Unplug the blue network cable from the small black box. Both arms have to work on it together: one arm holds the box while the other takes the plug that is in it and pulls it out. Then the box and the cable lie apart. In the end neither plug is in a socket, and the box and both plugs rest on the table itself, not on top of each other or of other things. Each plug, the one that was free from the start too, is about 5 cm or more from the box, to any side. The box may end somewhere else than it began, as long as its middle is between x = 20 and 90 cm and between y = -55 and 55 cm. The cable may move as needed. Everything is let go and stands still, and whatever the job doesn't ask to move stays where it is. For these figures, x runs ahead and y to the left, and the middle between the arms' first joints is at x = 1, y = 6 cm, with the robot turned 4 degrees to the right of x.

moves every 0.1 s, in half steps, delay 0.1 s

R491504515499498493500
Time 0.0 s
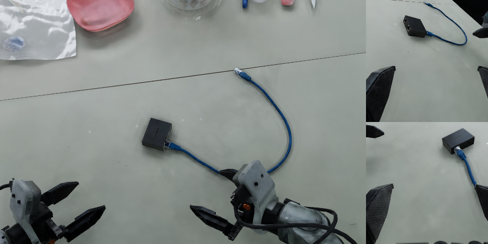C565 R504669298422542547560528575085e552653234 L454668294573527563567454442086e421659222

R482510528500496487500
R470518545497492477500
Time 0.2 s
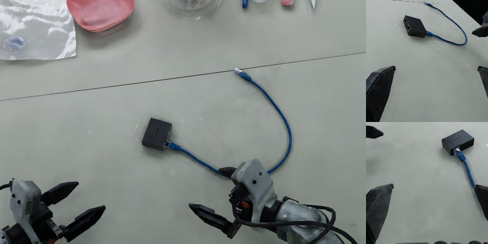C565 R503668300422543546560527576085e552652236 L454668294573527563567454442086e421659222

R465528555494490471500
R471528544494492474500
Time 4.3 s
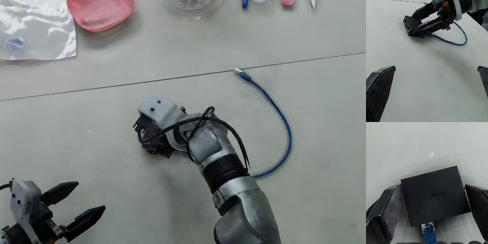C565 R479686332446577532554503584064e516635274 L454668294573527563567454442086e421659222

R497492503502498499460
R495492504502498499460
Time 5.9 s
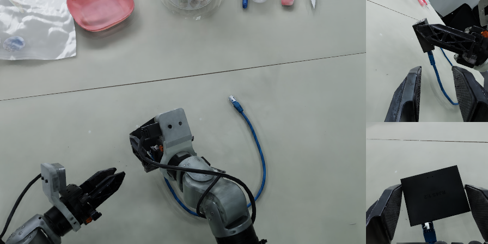C565 R478671326449546572586527544064e520658255 L467668305569513571558431456031e434665229

R492468494510516518490 L523492512498498488500
R490470490508518519490 L526490513498498488500
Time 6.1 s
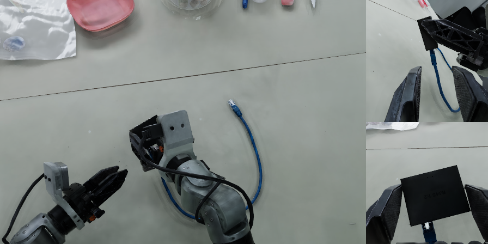C565 R478669326451542576587530539064e519660252 L468668306568512572557429458031e436666229

R491474495507510512490 L519492508499500493500
R492480496508504506490e498502494 L514494504e507500505
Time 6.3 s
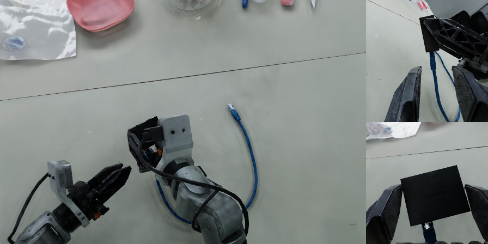C565 R478667325453539579587534535064e517661250 L469668307568510573555427459031e437666230

R492482496506504508490 L515492506501502494500
R487484493505502506490e501502494 L515492503e508500506
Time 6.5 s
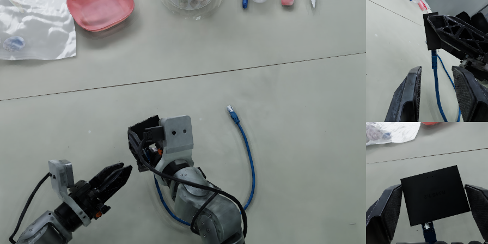C565 R479667326456537581588535532064e516661249 L469668307567510573555427460031e438666230

R484486493505498506490e504502499 L513492503e505500503
R481482490505500509490 L514492504501500494500
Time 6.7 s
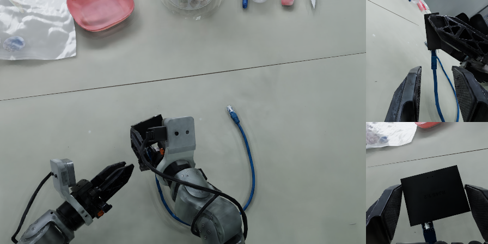C565 R479666326457536583588536530064e517661249 L470668308567509573554426460031e438666231

R481486490504500507490e501502494 L514494504e507500505
R484484490503506510490 L518492506501500494500
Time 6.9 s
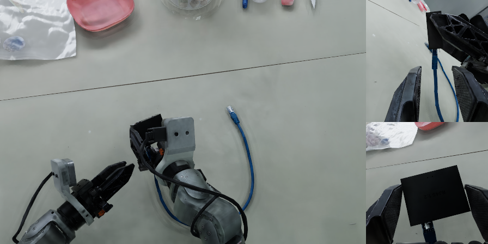C565 R479666326458535584588537529064e517662249 L470668308567509574553425461031e439666231

R481482490505500509490e501502494 L515492503e505500506
R485484491504500507490e506502498 L514490501e505500506
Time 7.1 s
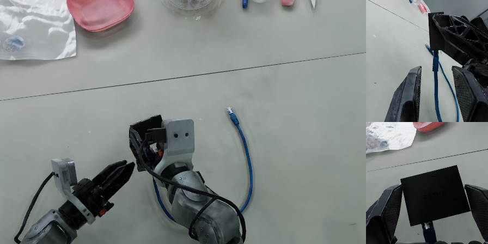C565 R479665326460534585588538527064e517662248 L471668309566509575553424462031e439666231

R481482490505500509490 L517490505501502494500
R481484490505502509490 L517490505502502493500
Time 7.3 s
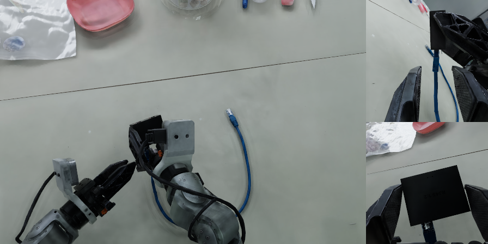C565 R479665326460533586588539526064e517662247 L471668309566509575553424462031e440666231

R481484490505500509490 L514492504501502494500
R484486493504498505490 L510492502
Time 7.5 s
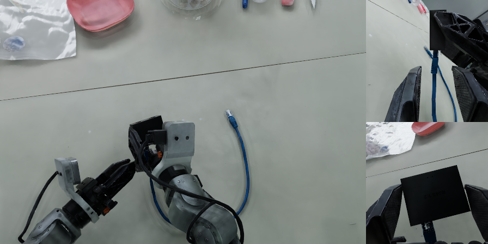C565 R479665325461532586588541524064e517662247 L472668309566508575552423462031e441666231

R487488493 L510492500
R487490493504496502490 L512492498
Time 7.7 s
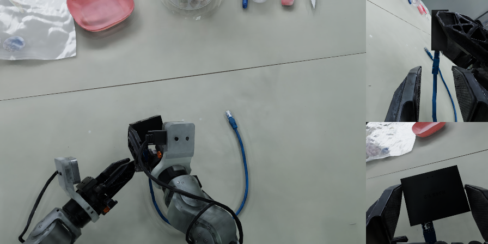C565 R479664325462532587588541524064e517662247 L472667310566508575552423463031e441666231

R485490494504494502490 L512492498
R484490493503494503490 L512492498
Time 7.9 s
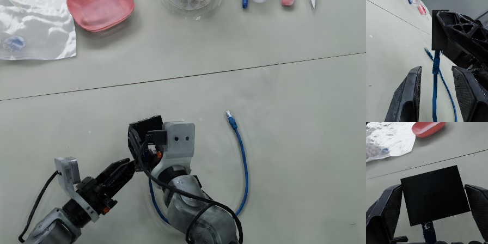C565 R479664325462531587588541524064e517662247 L472667310566508575552423463031e441666231

R487492493 L512492498
R487492493 L512492498
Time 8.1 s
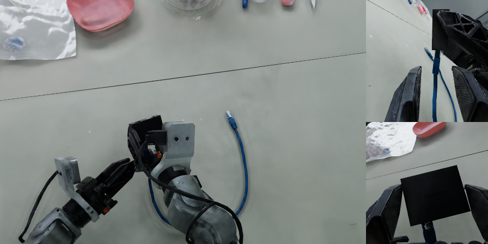C565 R479664325461531587588541524064e517662247 L472667310566508575552423463031e441667231

R484492493 L509492498
R484492493 L507494499
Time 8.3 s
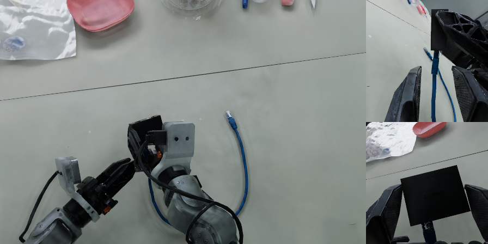C565 R479664325461531587588541524064e517662247 L472667310566507575551423462031e441667231

R484492493 L504496499
R484492493
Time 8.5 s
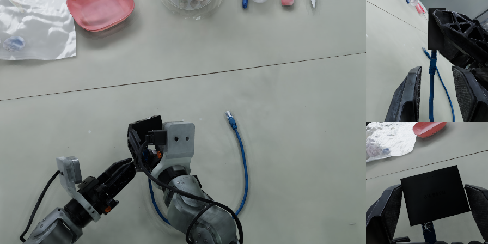C565 R479664325461531587588541524064e517662247 L473667309566507574551423462031e441666232

R485492494
R488492494
R491492495
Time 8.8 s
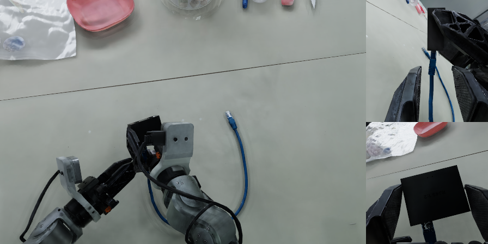C565 R478664325461531587588541525064e517662247 L473667309566507574551423462031e441666232

R492492496
R492494496
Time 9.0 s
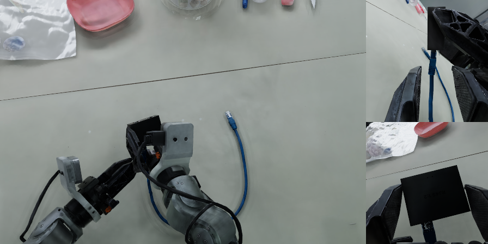C565 R478664325461531587587541525064e517662247 L473667309567507574551423462031e441666232

R492496496
R493496498
R493496498
R493496498
R493496498
R493496498
R495496497
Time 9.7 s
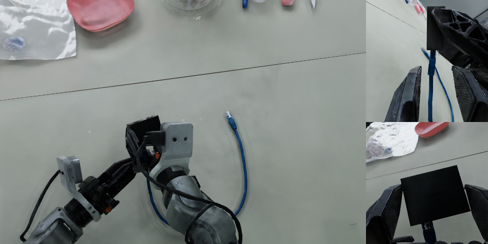C565 R478663325460531587587542525064e517662247 L473666309567507574551423461031e441666232

R496496498
R497496500
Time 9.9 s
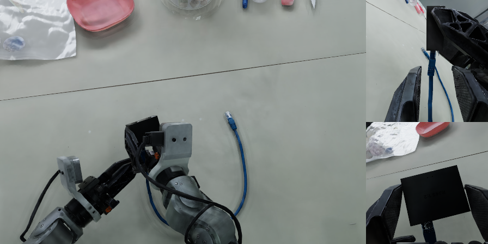C565 R477663325460530586587542526064e517662247 L473666309567507574551423461031e441666232

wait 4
L509502511500502500492
L516502520500502500492
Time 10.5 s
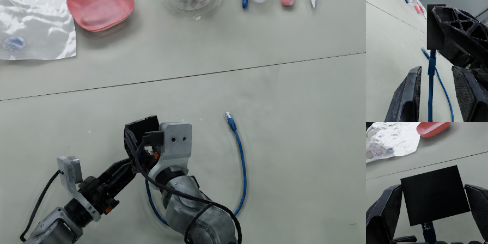C565 R477663325459530586587542526064e517662247 L473666310567506574550423461029e441666232

L516508523
L509510514
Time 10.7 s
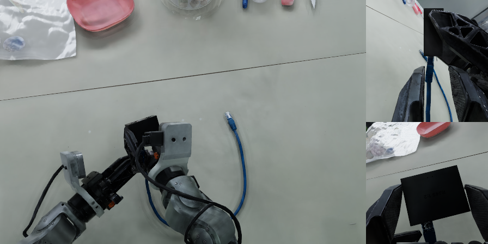C565 R477663325459530586587542526064e517662247 L475666312568506573549423460024e442666234

L507510512
L507506512500500500500
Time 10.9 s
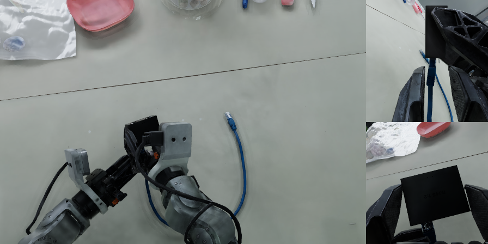C565 R477663325459530586587542526064e517662247 L476666313568506573549422461024e442666235

L509506514
L509506514
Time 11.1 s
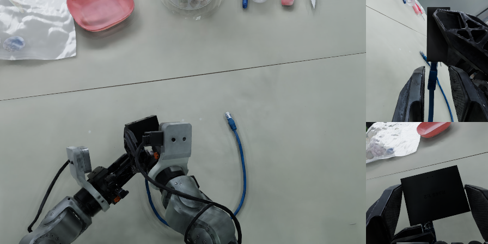C565 R477663325459530586587542526064e517662247 L477666314568506573549422461024e443666236

L509506514
L507506512
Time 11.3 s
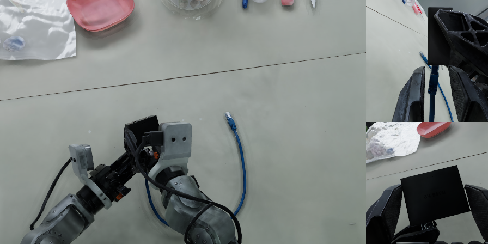C565 R477663325459530586587542526064e517662247 L478667315568505573549422461024e443665237

L504506507
L501504504
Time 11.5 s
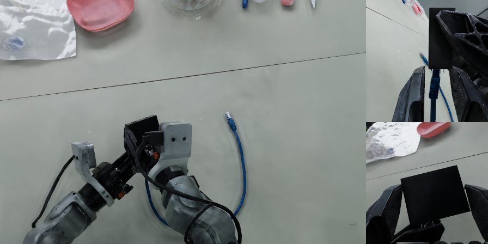C565 R477663325459530586587542526064e517662247 L478667316568505573549422461024e444665238

L500504503
hold
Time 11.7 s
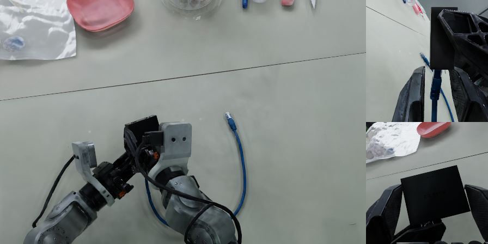C565 R477663325459530586587542526064e517662247 L478667316568506573549422461024e444665238

hold
hold
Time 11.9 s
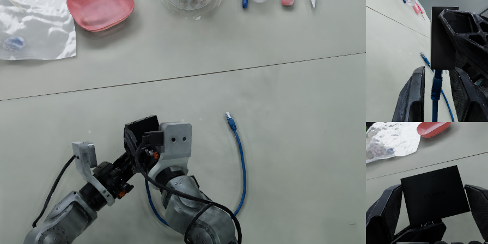C565 R477663325459530586587542526064e517662247 L478667316568506573549422461024e444665238

hold
L500500500501502502477
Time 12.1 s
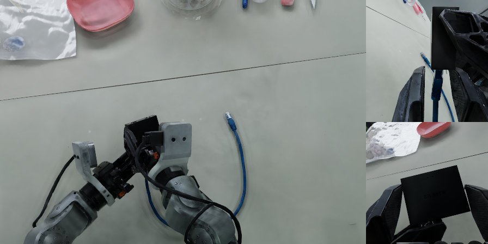C565 R477663325459530586587542526064e517662247 L478667316568506573549422461024e444665238

L500500500501502502477
L498502501498500501491
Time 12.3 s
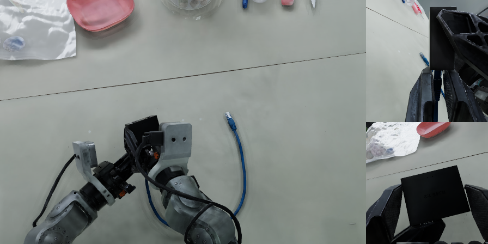C565 R477663325460530586587542526064e517662247 L479667316568505573549422460009e444665238

L498502501498500501494
L498502501498500501494
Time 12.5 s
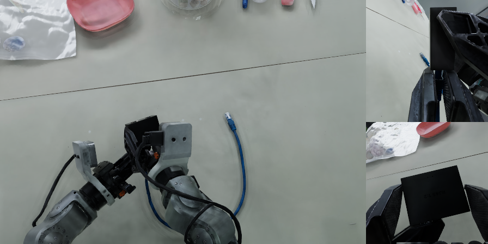C565 R477663325460530586587542526063e517662247 L479667316568505573549423460007e444665238

L500502500500500500494
hold
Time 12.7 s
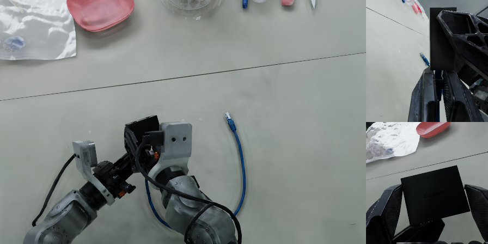C565 R477663325460530586587542526063e517662247 L479667316568506573549423460007e443665238

hold
L501508494497502503494
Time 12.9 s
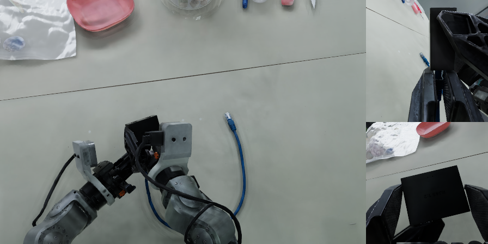C565 R477663325460530586587542526063e517662247 L479667316568505573549423460007e443665238

L503514485495504504494
L505518481495504504494
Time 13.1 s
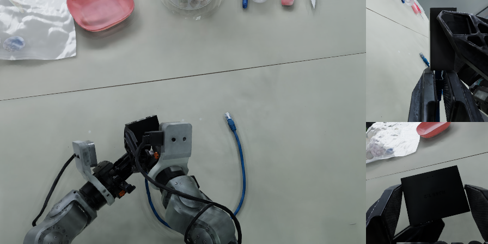C565 R477663325459530586587542526063e517662247 L478667316568505573549423460007e443665238

L508518478495506504494
L506516482495506504494
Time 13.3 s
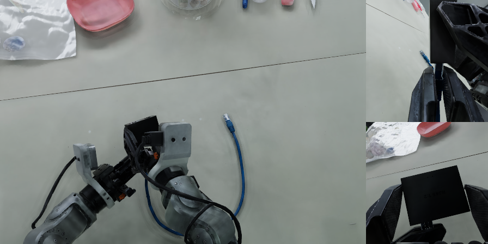C565 R477663325459530586587542526063e517662247 L479668314569506572549423460007e443665237

L506516482495506504494
L505512483497504503494
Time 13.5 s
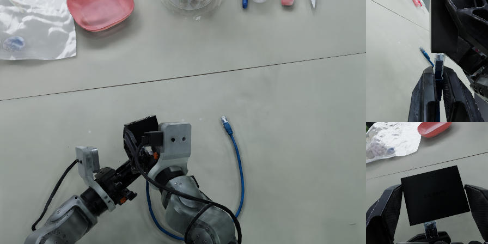C565 R477663324459530586587542527063e517662247 L480670313570508570549423460007e443666237

L505512483497504503494
L503510487
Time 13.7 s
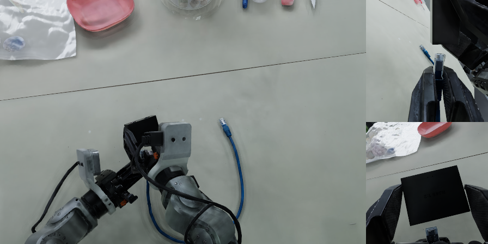C565 R477663325459530586587542527063e517662247 L480670312571509570549423460007e443666236

L502506493
L499504496
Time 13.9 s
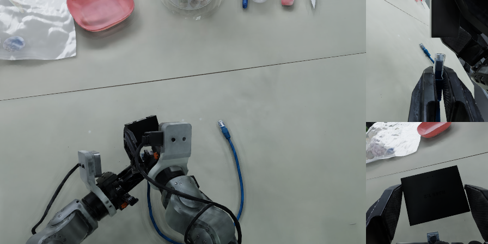C565 R477663325459530586587542526063e517662247 L480671311572510569549423460007e443666235

L497504497
L499502496
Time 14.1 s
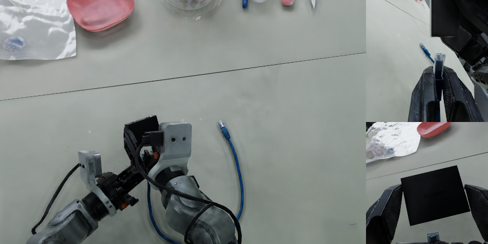C565 R477663325459530586587542526063e517662247 L480671311572510569549423460007e443666235

L499504496
L497504497
L499504498
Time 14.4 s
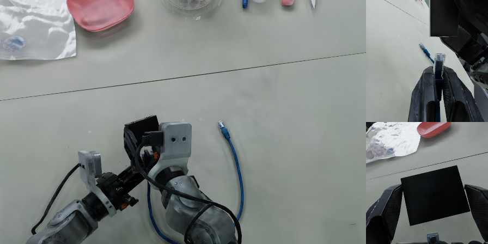C565 R477663325459530586587542526063e517662247 L480671311572510569549423460007e443666235

L499504498
L499504498
hold
L499504498
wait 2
R523504499496502495490 L497504500498498507494
R544508500492504491490 L496508501497498513494
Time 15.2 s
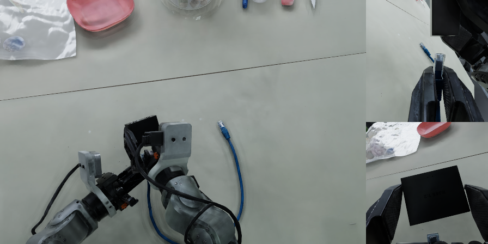C565 R477663325459530586587542526063e517662247 L480671311572510569550423460007e443666235

R564514499487506487490 L491510502496496521494
R580518500483508485490 L490512503497494525494
